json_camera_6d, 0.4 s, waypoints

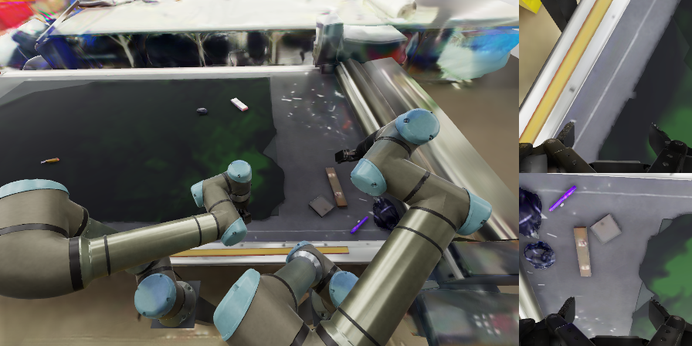R 321 -43 730, -1 17 99, -100 3 -2, 88. L -83 176 905, -7 59 81, -48 -73 49, 87. Camera 974, -2 -62 -78
{"right": {"position": [0.321, -0.043, 0.730], "rotation": [0.028, 0.985, -0.168, -1.000, 0.025, -0.018], "gripper": 0.088}, "left": {"position": [-0.083, 0.176, 0.905], "rotation": [-0.875, 0.353, -0.331, -0.479, -0.728, 0.491], "gripper": 0.087}}

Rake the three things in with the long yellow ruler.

{"right": {"position": [0.321, -0.043, 0.730], "rotation": [0.028, 0.985, -0.168, -1.000, 0.025, -0.018], "gripper": 0.088}, "left": {"position": [-0.025, 0.339, 0.914], "rotation": [-0.965, -0.159, -0.209, -0.006, -0.784, 0.621], "gripper": 0.087}}
